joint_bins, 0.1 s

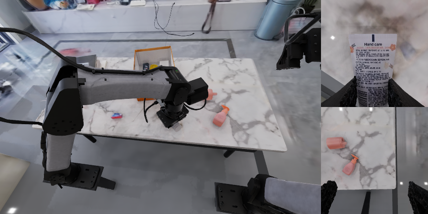R joints -14 78 99 -84 -5 -12, 279 -360 307, 46 -2 -89, -2 -100 1, 94. L joints -60 126 102 -66 -9 -102, 238 -39 50, 14 9 -99, 66 -75 2, 37. Camera -41 -76 552, 56 15 -81, 14 -99 -8

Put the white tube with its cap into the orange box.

128 128 128 128 128 128 255 131 125 133 124 128 135 0
